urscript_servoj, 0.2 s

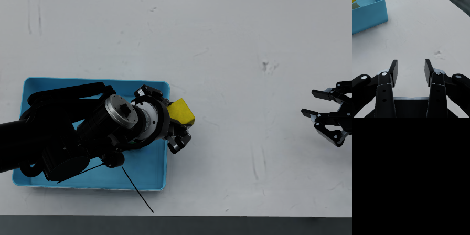R joints 75 -63 -21 86 76 7 -30, 396 -235 172, 41 65 -64, 85 -53 0, 43. L joints -101 24 23 -96 -115 26 -10, 374 34 169, 26 -42 -87, 85 53 0, 49. Camera 144 42 1056, 25 0 -97, -1 -100 0
servoj([1.3111, -1.0949, -0.3709, 1.5031, 1.3330, 0.1189, -0.5232]) # right
rq_move(130) # right
servoj([-1.7615, 0.4134, 0.3937, -1.6810, -1.9997, 0.4606, -0.1702]) # left
rq_move(112) # left

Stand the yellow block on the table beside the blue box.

rq_move(128) # right
servoj([-1.7360, 0.3116, 0.3889, -1.6047, -1.9609, 0.4564, -0.1324]) # left
rq_move(230) # left
